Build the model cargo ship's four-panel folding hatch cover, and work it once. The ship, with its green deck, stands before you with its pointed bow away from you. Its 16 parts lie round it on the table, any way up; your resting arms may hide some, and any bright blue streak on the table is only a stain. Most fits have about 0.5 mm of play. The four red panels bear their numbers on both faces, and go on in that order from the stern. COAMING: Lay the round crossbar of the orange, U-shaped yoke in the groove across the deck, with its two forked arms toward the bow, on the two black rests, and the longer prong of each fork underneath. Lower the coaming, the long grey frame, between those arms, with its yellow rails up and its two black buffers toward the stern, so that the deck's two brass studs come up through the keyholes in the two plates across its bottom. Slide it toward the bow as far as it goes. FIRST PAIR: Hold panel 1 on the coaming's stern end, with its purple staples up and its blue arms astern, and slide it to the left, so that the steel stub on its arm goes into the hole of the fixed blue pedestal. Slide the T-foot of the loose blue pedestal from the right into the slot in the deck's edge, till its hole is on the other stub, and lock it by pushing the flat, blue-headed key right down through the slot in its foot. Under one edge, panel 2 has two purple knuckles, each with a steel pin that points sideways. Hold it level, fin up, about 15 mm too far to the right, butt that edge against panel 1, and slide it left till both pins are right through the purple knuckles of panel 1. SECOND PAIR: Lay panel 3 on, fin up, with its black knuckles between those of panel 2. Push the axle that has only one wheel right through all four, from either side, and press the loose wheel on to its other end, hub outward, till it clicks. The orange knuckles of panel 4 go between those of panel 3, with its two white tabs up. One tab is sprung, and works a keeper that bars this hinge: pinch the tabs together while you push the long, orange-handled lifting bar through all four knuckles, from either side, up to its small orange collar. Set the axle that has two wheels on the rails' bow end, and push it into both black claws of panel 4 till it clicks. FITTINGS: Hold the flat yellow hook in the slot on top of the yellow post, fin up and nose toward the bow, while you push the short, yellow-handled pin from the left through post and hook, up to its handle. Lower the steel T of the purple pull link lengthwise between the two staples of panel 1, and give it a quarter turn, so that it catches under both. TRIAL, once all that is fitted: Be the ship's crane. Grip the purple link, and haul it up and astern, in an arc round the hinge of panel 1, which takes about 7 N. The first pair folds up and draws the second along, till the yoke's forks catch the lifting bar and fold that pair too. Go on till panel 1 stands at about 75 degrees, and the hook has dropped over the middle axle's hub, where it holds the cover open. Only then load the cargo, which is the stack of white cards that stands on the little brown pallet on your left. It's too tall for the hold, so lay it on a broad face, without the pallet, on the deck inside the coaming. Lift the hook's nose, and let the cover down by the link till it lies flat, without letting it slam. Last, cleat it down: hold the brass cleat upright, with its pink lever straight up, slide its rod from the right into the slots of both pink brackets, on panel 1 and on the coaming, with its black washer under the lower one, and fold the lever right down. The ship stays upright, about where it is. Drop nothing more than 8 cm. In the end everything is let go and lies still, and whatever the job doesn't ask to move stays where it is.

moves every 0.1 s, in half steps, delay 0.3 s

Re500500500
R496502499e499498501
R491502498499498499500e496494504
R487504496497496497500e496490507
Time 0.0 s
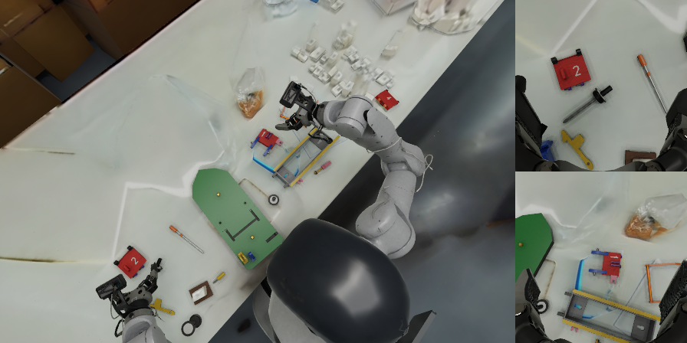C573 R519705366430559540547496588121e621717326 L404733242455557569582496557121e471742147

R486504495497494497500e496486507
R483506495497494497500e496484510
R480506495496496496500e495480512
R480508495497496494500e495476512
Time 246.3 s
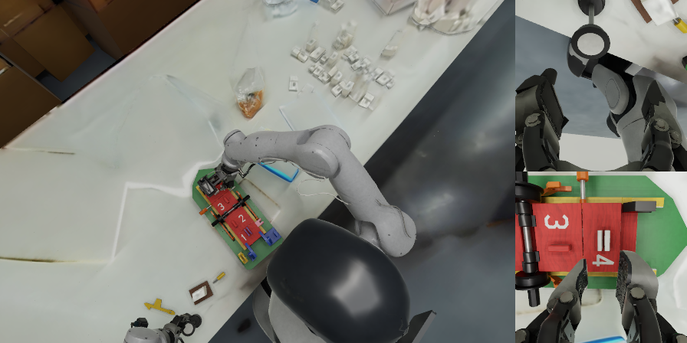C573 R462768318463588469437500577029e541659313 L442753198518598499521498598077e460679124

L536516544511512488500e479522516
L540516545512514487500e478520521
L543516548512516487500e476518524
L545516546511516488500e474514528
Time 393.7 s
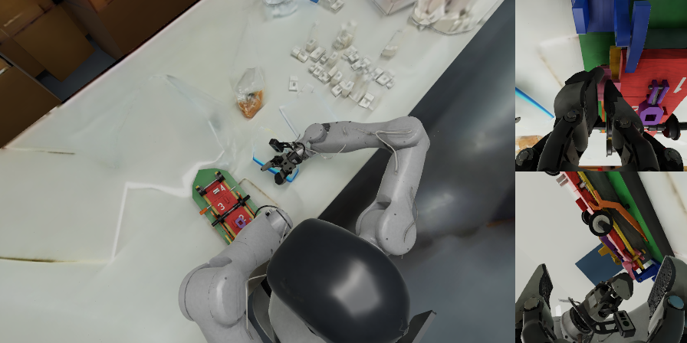C573 R509766323424539448558578474099e612689336 L506773276497600509425504434000e478648232

L500508500
L500508500
L499506501
L500500500
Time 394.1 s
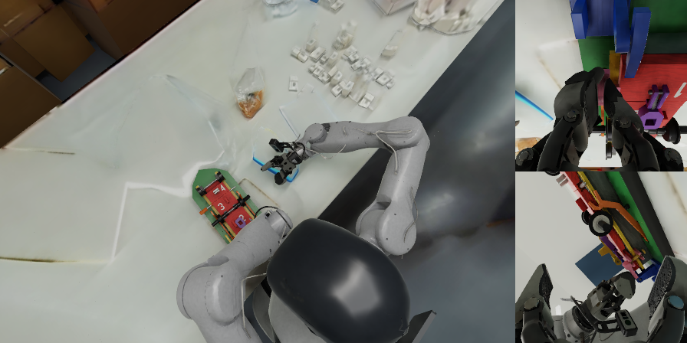C573 R509766323424539448558578474099e612689336 L507774275497600509425504434000e477650233

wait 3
L500484500500500500540
L500468500500500500540
L494450500500500500540
L489444498500502500540
L455438484497508497538
L426436468493514493524e477442427
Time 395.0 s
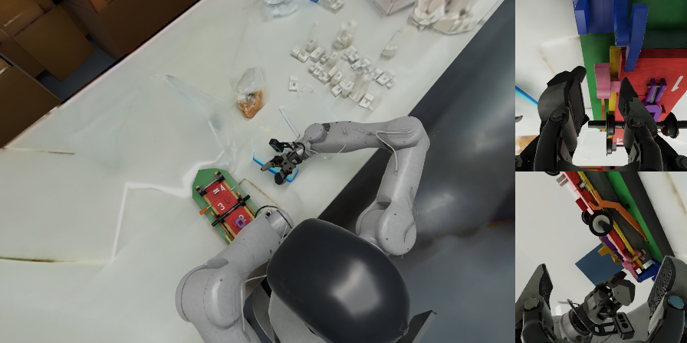C573 R509766323424539448558578474099e612689336 L507770275498600508425504434036e477647230

L398438458490516493509e476442416
L382440451490518496500
L382444449488516495500
L383444447490516493500
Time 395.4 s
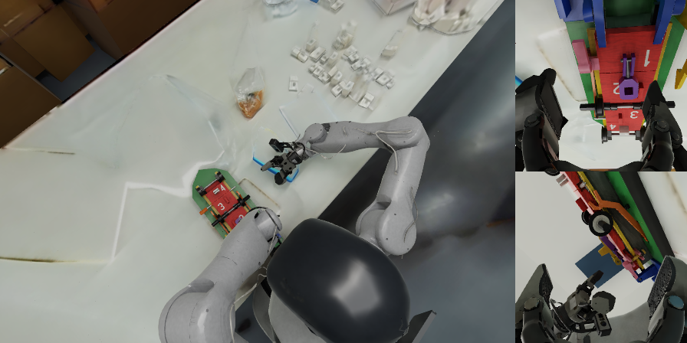C573 R509766323424539448558578474099e612689336 L498758270503600504420505440078e472639219

L379448449490518493500
L377450447490518493500
L380454450487516494500e490492458
L383458450488514495500e492498471
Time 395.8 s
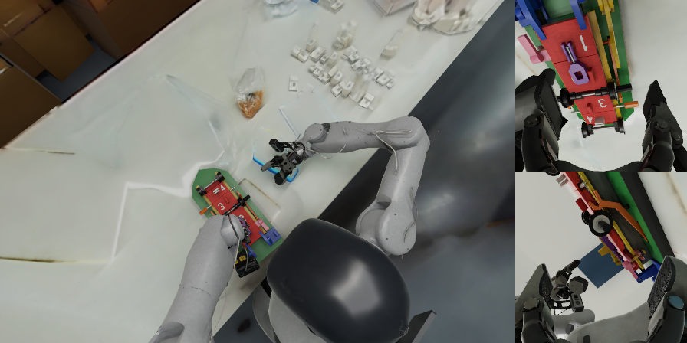C573 R509766323424539448558578474099e612689336 L475747259508599494412505453079e467632204

L398466458491512498500
L416472464493510496500
L442482477496508496500
L460488485497504497500
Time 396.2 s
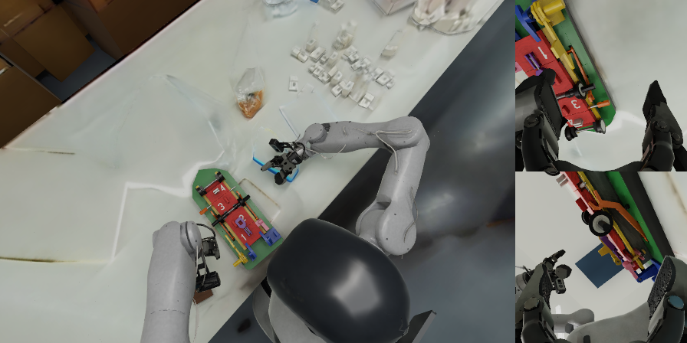C573 R509766323424539448558578474099e612689336 L452738248512598484406506466079e463631195

L481494491e506498505
L491498498e509494508
L497500500
hold
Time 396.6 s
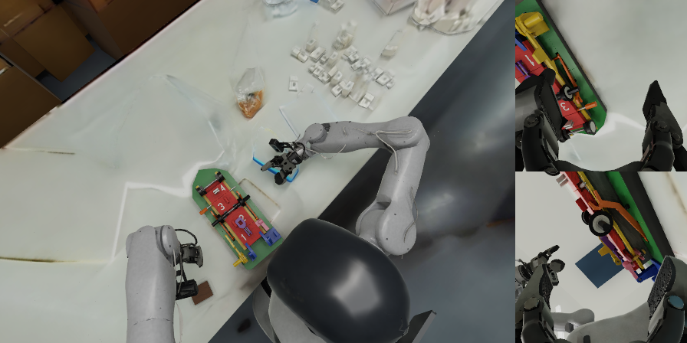C573 R509766323424539448558578474099e612689336 L442734244514597480405508471079e461633192

hold
hold
hold
hold
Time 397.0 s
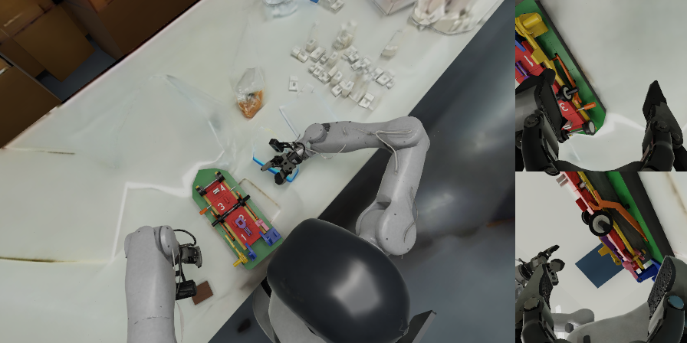C573 R509766323424539448558578474099e612689336 L442734244514597480405508471079e462632193

hold
hold
hold
hold
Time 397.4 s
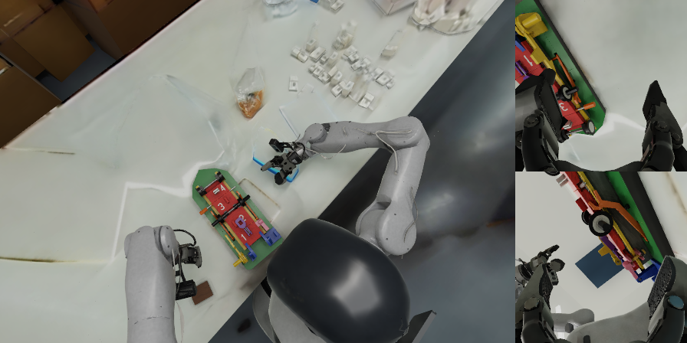C573 R509766323424539448558578474099e612689336 L441734244514597480405508471079e462632193

hold
hold
hold
hold
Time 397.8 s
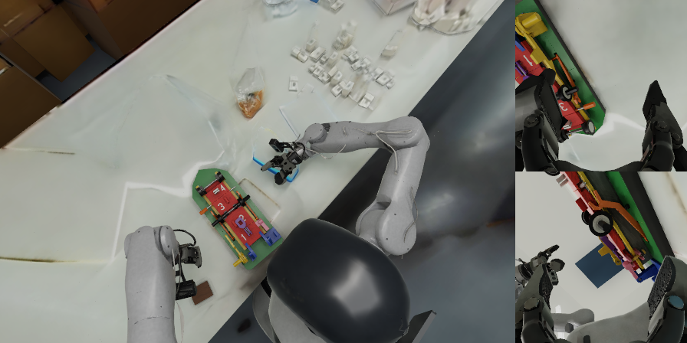C573 R509766323424539448558578474099e612689336 L441734244514597480405508471079e462632193

done
